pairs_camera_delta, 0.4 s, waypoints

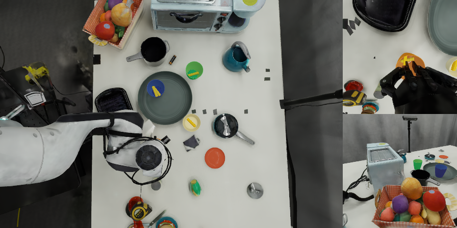R -60 145 877, 1 8 100, 76 -65 5, 19. Camera 938, 0 -7 -100

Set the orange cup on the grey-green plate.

position x=+13 y=-19 z=-60 rotation rx=-2.3 ry=-3.4 rz=-0.2 grip=+17
